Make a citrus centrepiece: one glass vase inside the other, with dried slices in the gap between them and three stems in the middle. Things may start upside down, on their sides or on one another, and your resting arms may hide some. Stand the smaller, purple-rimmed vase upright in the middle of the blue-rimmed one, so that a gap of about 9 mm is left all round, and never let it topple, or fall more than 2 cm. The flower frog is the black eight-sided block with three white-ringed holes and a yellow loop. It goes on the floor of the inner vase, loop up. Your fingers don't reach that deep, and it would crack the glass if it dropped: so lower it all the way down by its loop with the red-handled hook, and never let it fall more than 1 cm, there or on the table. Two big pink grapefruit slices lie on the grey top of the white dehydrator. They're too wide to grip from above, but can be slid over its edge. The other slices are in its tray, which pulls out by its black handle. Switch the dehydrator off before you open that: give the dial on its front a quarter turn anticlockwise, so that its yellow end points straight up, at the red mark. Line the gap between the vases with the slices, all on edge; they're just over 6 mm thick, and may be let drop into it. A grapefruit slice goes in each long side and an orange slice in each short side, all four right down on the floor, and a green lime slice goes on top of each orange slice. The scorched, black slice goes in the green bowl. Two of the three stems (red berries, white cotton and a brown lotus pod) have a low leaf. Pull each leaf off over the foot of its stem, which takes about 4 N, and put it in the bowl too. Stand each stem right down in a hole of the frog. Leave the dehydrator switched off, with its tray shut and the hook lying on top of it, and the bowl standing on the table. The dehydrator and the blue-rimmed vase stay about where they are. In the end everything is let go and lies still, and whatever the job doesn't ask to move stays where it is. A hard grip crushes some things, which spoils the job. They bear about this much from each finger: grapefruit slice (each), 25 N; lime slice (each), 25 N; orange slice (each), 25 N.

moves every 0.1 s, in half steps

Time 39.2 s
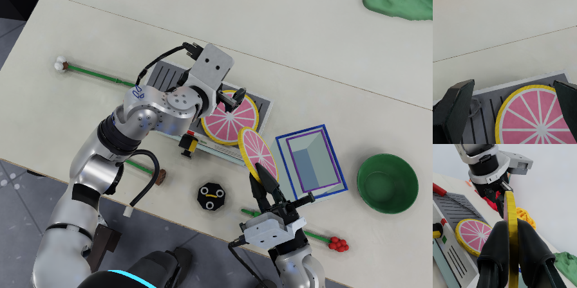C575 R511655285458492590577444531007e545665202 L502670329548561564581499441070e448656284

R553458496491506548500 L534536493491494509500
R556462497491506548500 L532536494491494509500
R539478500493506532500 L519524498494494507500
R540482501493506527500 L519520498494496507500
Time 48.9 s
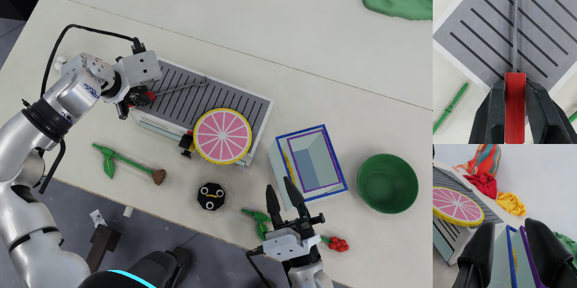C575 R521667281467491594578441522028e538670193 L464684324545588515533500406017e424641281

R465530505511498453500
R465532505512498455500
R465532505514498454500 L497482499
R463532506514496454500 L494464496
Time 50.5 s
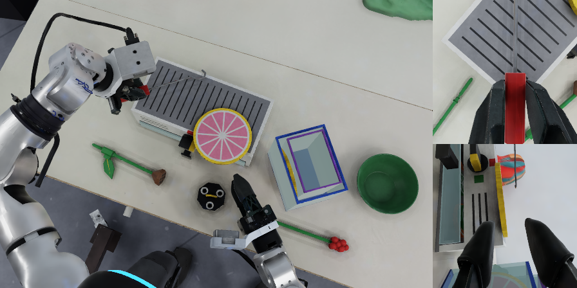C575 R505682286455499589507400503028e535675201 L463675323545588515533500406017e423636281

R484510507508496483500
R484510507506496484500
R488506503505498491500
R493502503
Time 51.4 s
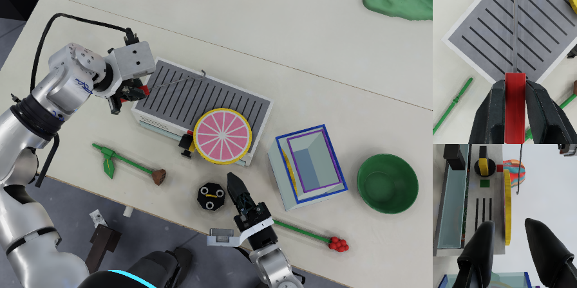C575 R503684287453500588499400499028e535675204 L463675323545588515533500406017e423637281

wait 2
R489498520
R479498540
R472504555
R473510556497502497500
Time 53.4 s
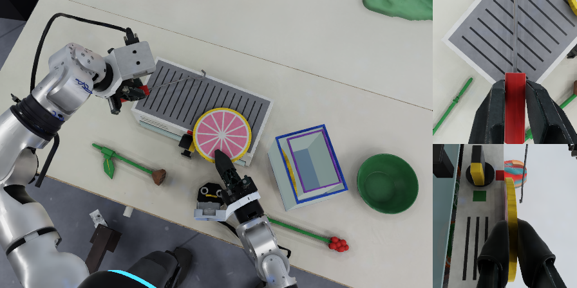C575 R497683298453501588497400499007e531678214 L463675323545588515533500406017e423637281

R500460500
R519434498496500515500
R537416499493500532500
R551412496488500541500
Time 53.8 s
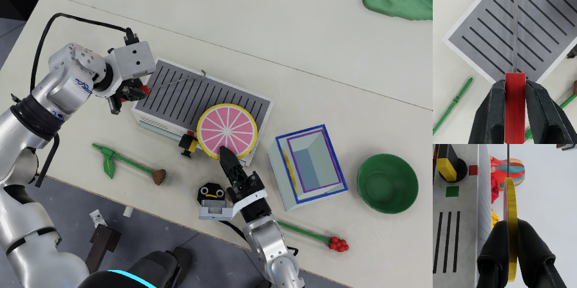C575 R500674298453501588506400504007e534676214 L463675323545588515533500406017e423637281

R552410494486498546500
R557418494485500544500
R559424495485502544500
R561434494483504545500
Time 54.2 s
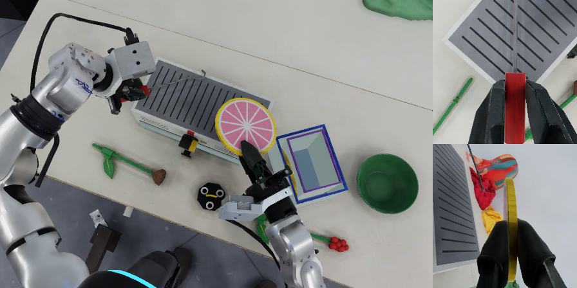C575 R509662297453498588530406514007e538674212 L463675323545588515533500406017e423637281

R566442494482506543500
R565450492482508541500
R567458492480510542500e506496493
R567464492479510540500e505496496
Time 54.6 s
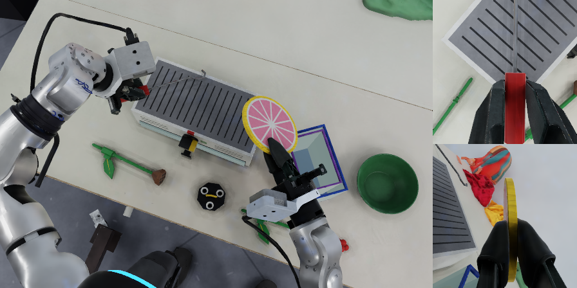C575 R517656296456497590550416522007e540672211 L463675323545588515533500406017e423637281

R567468492479510540500
R564470491478510539500
R564470491478510539500
R562472491478510539500
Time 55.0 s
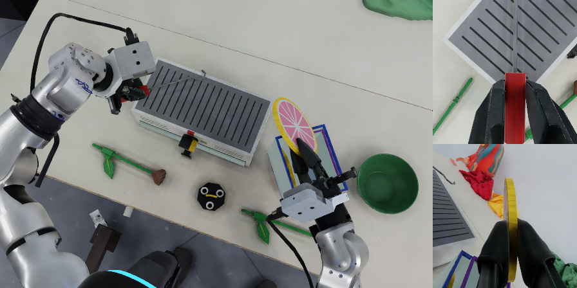C575 R528651294462500592571436530007e541671211 L463675323545588515533500406017e423637281

R562476491476510539500
R561480490476512539500
R561482490475512538500
R559488489475512538500
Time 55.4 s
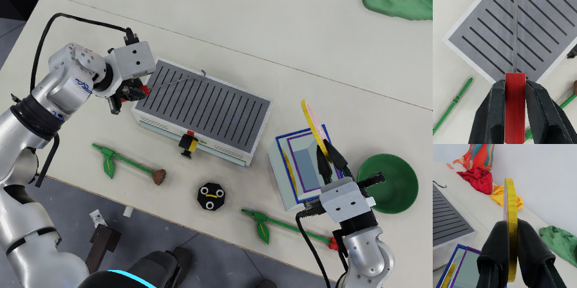C575 R536648293466505594583455532007e544668213 L463675323545588515533500406017e423637281

R555490490475512536500
R541494492483510525500
R534496493484508523500
R532498492486508522500
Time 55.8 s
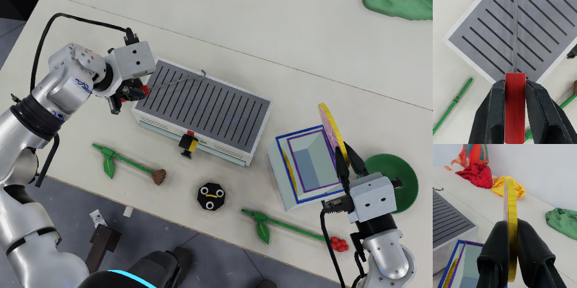C575 R543647291470511595592475532007e546665214 L463675323545588515533500406017e423637281

R532498492484508523500
R526498495490506516500
R522498494489506514500
R522498494489506514500
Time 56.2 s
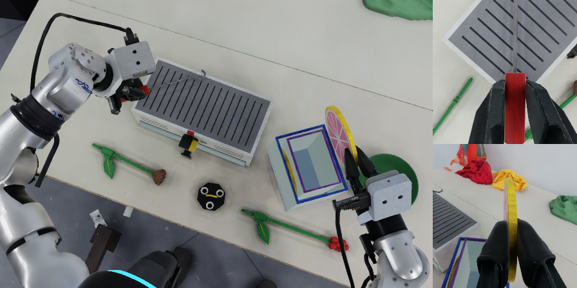C575 R546647291471515595594487531007e547663215 L463675323545588515533500406017e423637281

R523498494488506517500
R526500495488508517500
R522498494491506513500
R515496495494504507500
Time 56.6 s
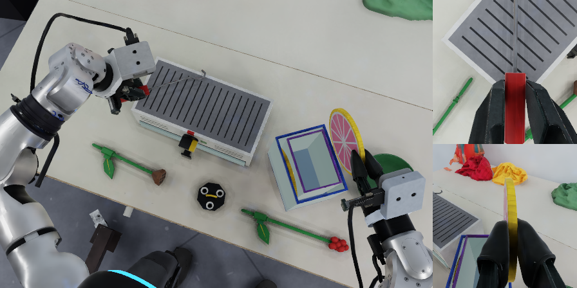C575 R548648290472519594596497529007e548661217 L463675323545588515533500406017e423637281

R510496498
R508494498
R506494499
R505494498
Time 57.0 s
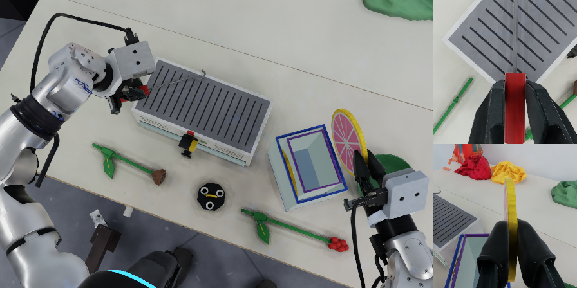C575 R549647290473519594596498528007e548661217 L463675323545588515533500406017e423637281

R504494498
R504496498
hold
hold
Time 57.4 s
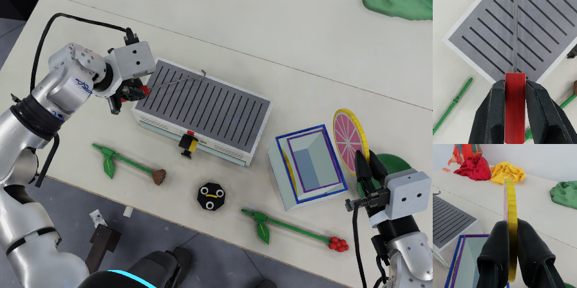C575 R549647290473519594596498528007e548661216 L463675323545588515533500406017e423637281

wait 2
R499524498
R498550496
R495546498
R491526500
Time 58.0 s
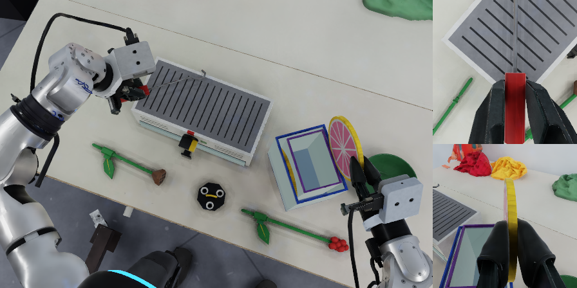C575 R549653289473519594596500527007e547664214 L463675323545588515533500406017e423637281

R492522502
R494534501
R496546502
R496548502
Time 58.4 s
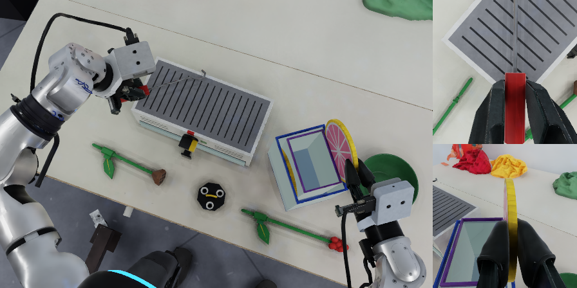C575 R549657289473518595596498527007e545667212 L463675323545588515533500406017e423637281

R496546502
R496528502
R496524502
R496524502
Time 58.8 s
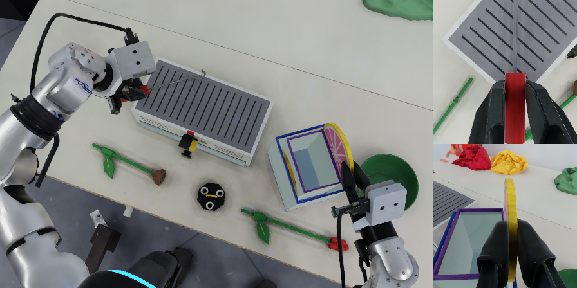C575 R549663289473518595596498528007e543669210 L463675323545588515533500406017e423637281

R498528501
R498524501
R497522499
R496522500
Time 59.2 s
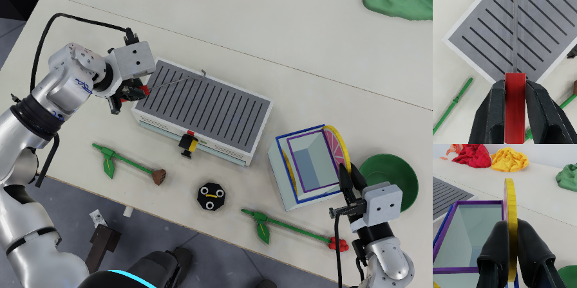C575 R549666289473518594596498528007e542670210 L463675323545588515533500406017e423637281

R496522500
R496516502
R496510502
R496508500
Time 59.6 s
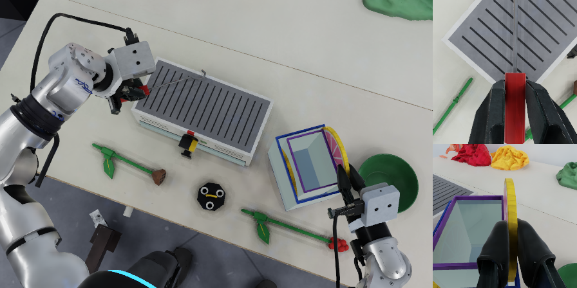C575 R549668289473518594596498528007e541671209 L463675323545588515533500406017e423637281

R496506500
R496506500
R496506500
R497504499
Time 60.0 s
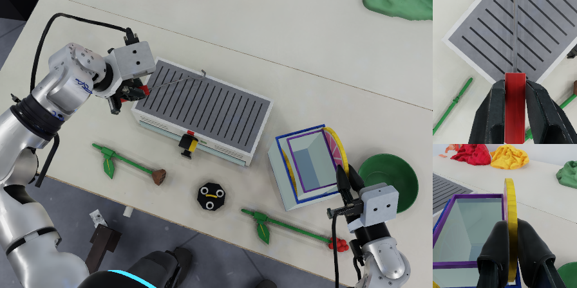C575 R549669289473519594596498528007e541671209 L463675323545588515533500406017e423637281

hold
hold
hold
R498500501501500502512 L509496496508516498490
R498500501501500502512 L520492491516530497490
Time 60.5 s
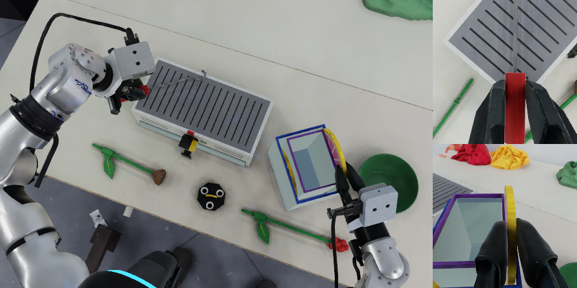C575 R548669289473518595596498528013e541671209 L464675323546587516530501405017e423637280

R500500500500500500509 L526488486522542496490
L531486486525544497490
L531486486526546499490
L531486486524546500490
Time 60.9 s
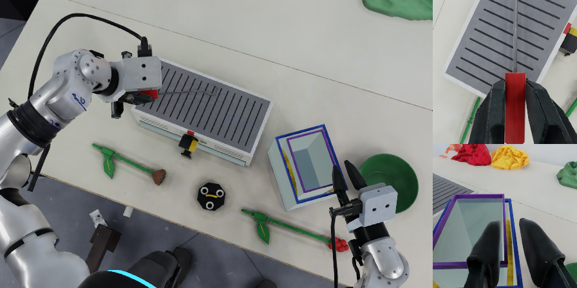C575 R548669289473518595596498528018e541671209 L469673321551585515505514401017e421637279

L529486487524546500490
L526488486524544500490
R505474487 L526490484524544500490
R507448473 L526490484524544500490
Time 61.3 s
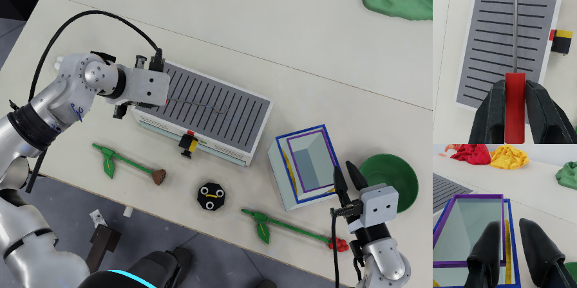C575 R549668289473519594596497528018e541671209 L473671319555583512483526405017e420637279

R508450474 L519494489518530501490
R485454472493494494500 L517494490515528500490
R465454468483492486500 L517494488517528499490
R462454469483490482500 L515492489515528500490
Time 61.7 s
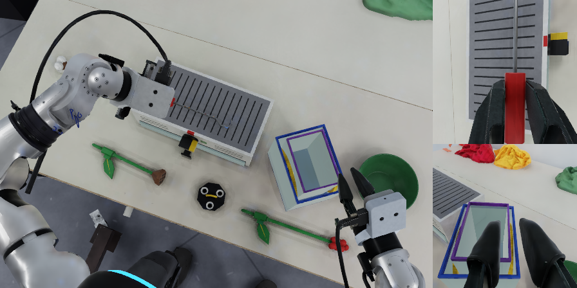C575 R546658283472526592595492531018e546665208 L476670317558581510464536414017e420637279

R457460469480488481500 L518490487520530500490
R455464470477486478500 L522488486523536498490
R450462472474482472522 L527486481528542498490
R449470475472480473522 L526486479529542496490
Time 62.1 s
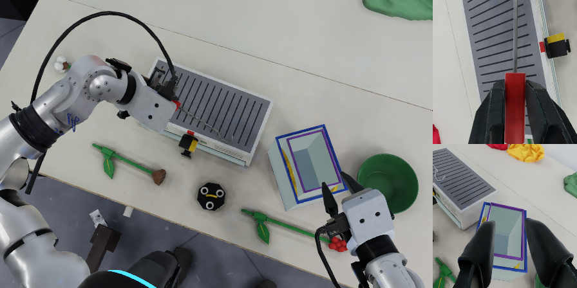C575 R538649279469541586588479542032e552654211 L479668314560580509448547428017e420637279

R449480479469476475513 L525486478529542496490
R450482483469476477500 L523486478529542496490
R450482488469472481500 L523486478531542497490
R451484489468470484500e500406515 L522486477531540497490
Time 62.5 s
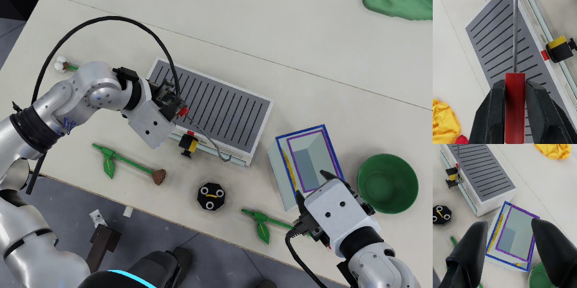C575 R529642276464558573574471560039e555639217 L483666311563577507434558452017e420637279

R451484494472466491500e495416513 L521486475531540495490
R446484498476462500500 L521486475531540495490
R446488503481460511500 L520486476532540494490
R452484506484460514500 L521486473532540494490
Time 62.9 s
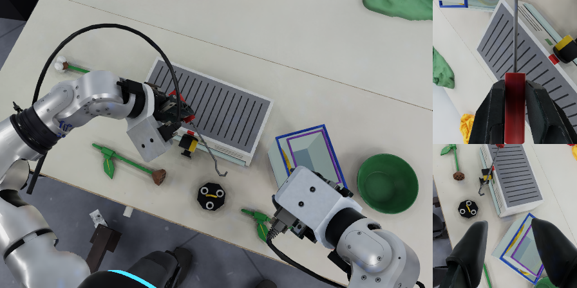C575 R520639275452567556558477578039e554628219 L485664308566575507428565476017e420638279

R459486506489462520500 L520486471532538494490
R461486507493462523500 L518486472532538494490
R462486504495464528500 L518488472534538493490e501510502
R463484506498464529500 L516488473534536493490e501512502
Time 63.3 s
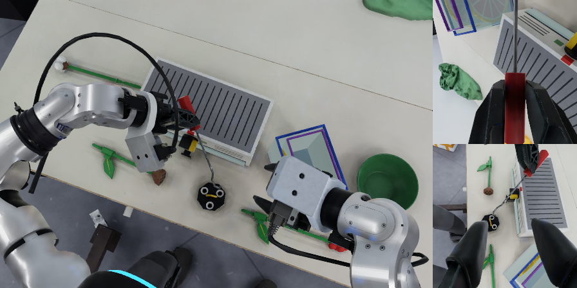C575 R511637275430562535537490592039e553629225 L489662303570571505429570508017e420638279

R469486503499466531500 L517484470534536493490
R474486501499466531500 L515480471536536492490
R475486498499466531500e495514518 L514484469534536493490
R475484498497466532500e492510521 L514486469533536491490
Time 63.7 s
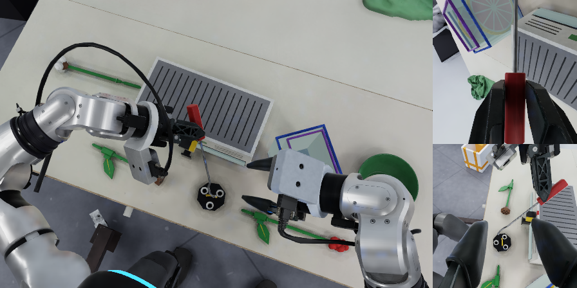C575 R507637275416551521521495598039e552633229 L491660299573568505435568534017e420639279

R484488499497476523500 L513486470533536491490
R492488502500488513500 L512486468536536492490
R499488503502498505500 L512486468536534492490
R497490503 L511488466536534492490
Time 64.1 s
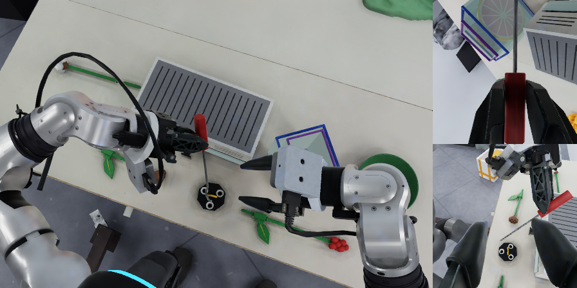C575 R505637275411544511512498599039e551633230 L493657294577563503449559563017e420639279

R497488503 L509486467535534490490
R496490502e502486495 L509486467536534492490
R499490503e503484492 L508484470536534492490
L507484468536534492490
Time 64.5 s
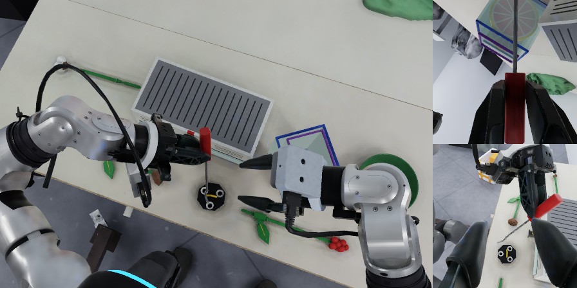C575 R504635275410543511511498599039e551632230 L494654289581559500467546582017e420640279

L506486469536532492490
L507486468536532492490
L507486468535532490490
L506486469535532490490
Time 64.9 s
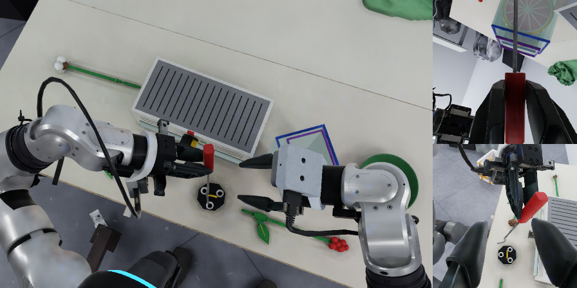C575 R504635275410542511511498599039e551631229 L496651283584555496486528595017e421642279

L502492481524520495490
Re503486492 L503492483522518496490e514514507
Re502486490 L503494483521518497490e514514507
L504492480522520494490
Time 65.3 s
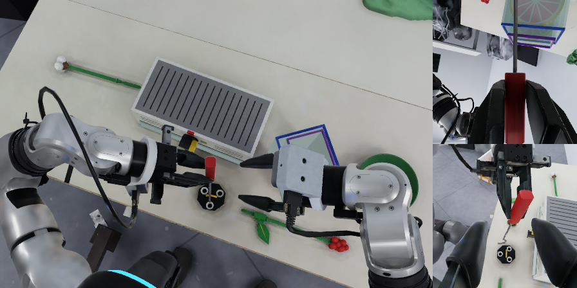C575 R505635275410542511511497599039e552630229 L496649280585553493499515599017e423644280

L500496491514512498490
L502496490514512496490
L503496488514514498490
L504496485518516496490e500498500
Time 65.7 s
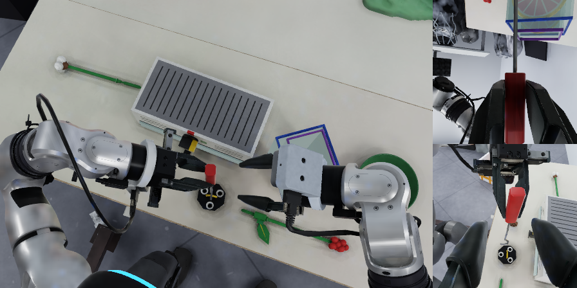C575 R504635275410542511511498599039e552630229 L497648278585552491506507600017e424645281

L502496486519514498490e497494499
L503498492512508497490
L504500494504506498490
hold
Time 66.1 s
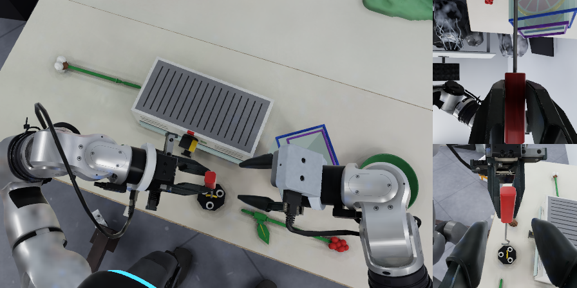C575 R504635275410542511511498599039e552630229 L497648276585551490512498599017e423644281

hold
hold
hold
R491504500500502500500
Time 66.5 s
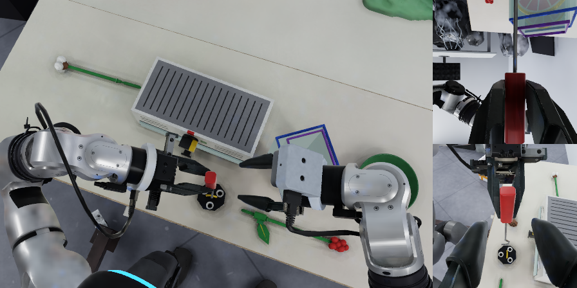C575 R504635275410542512512498599039e552630229 L497647276585551490513498599017e424644281

R483508501502504499500
R470514501
R468514502
R470512501
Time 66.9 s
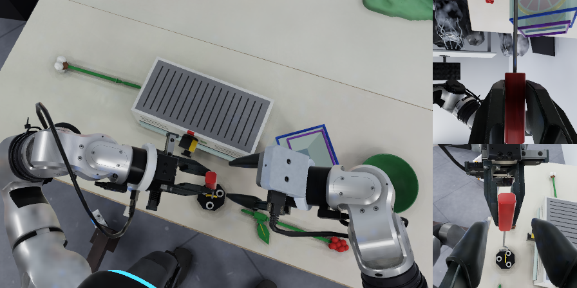C575 R500637276411543514514496599039e551630229 L497648276585551490513499599017e424644281

R474512501
R478512501
R480510500
R480510500
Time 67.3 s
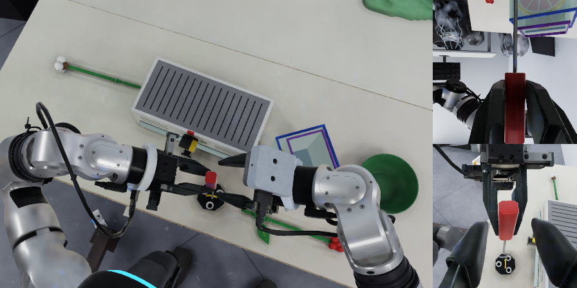C575 R497639276411542514514496599039e551631230 L497648276585551490513499599017e424644281

R480512500
R487510500
R489508501
R489508501
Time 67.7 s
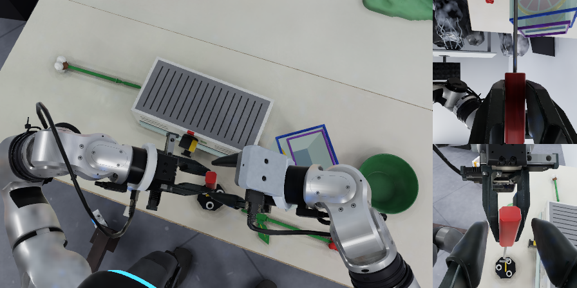C575 R495639276411542514514496599039e551632231 L497648276585551490513499599017e424644281

R491508500
R495506498
R497504497498498501460
R497504497498498501460
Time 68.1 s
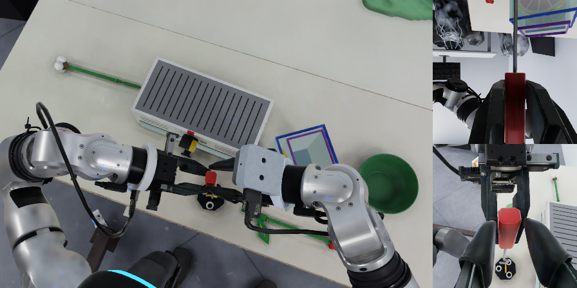C575 R494640277411542514514496599026e550632232 L497648276585551490513499599017e424644281

R497504497498498501474
R497502499500500500484
R497502499500500500484
R497500499500500500484
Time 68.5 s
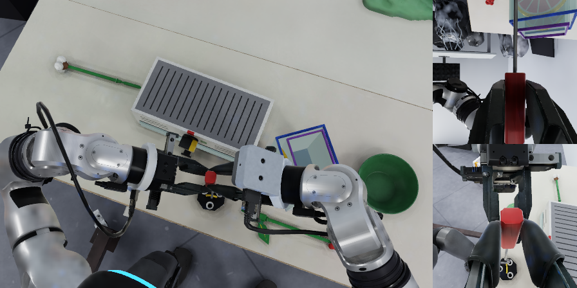C575 R494640276410542514513497599017e550632232 L497648276585552490512499599017e424644281

R500500500
hold
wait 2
L502498499500500500524
L500498500500500500524
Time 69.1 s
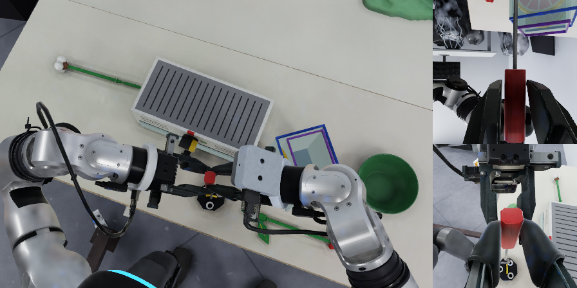C575 R494640276410542513513497599017e550632232 L497647276586550490513499599029e424644281

L497502499501500502518
L496508502
L496506502
L498504501
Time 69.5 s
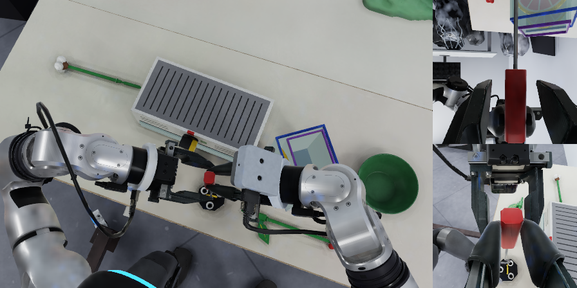C575 R494640276410542513513497599017e550632232 L497648276585551489513499599039e423644281

hold
L471494504
L442484507
L424476511
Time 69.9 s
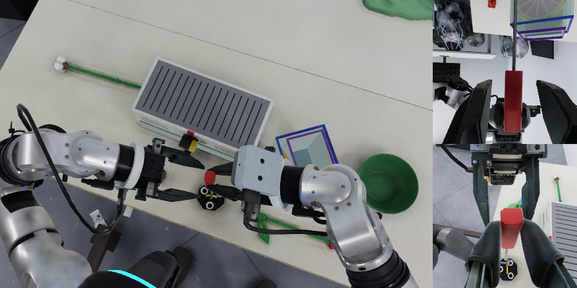C575 R494640276410542513513497599017e550632232 L491647277585552489512501599039e419644278

L421468510
L450492521494490501500e456490461
L476514533482478504500e466486469
R501524511 L498532538472472506500
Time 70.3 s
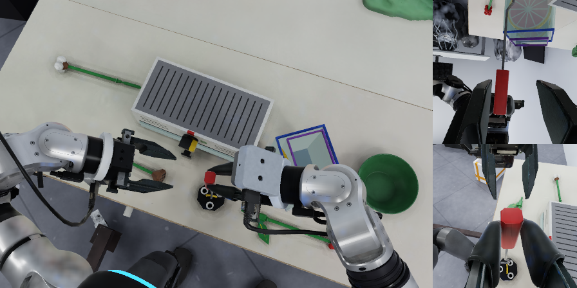C575 R494641276410542513513497599017e550633232 L482648281584554492504508600039e412643272

R499550522 L503540536467472504500
R501570530 L501546537466472511500
R500572533497502499490 L499550536465472514500
R502570532 L498548534466472518500
